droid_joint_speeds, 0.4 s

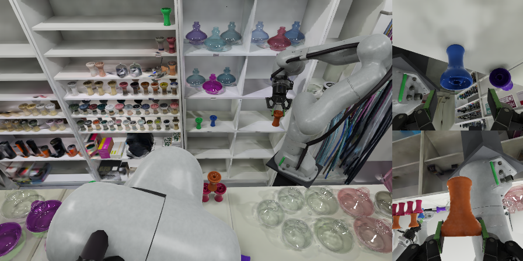R joints 31 -44 -75 -150 -16 85 46, 160 -570 405, -45 63 -63, -84 -54 5, 54. L joints -10 -24 -48 -163 -42 113 -10, 69 232 322, -51 8 -85, -21 -98 3, 80. Camera -206 473 1136, 53 -55 -65, -72 -69 0

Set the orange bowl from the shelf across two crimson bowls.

[0.32, 0.00, 0.37, 0.01, 0.09, -0.24, -0.13, 0.84, 0.02, 0.02, 0.00, 0.01, 0.01, -0.01, -0.01, 0.08]
